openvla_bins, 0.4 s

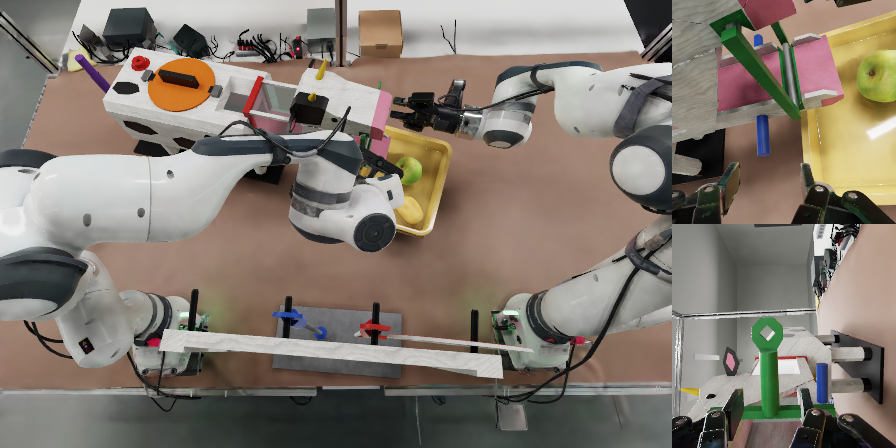R 166 -322 935, -97 -23 11, 2 36 93, 47. L 36 -108 853, -7 -33 94, 88 42 21, 51. Camera 1040, -2 -35 -94

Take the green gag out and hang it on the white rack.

128 128 128 128 128 128 141 126 122 142 133 128 125 154
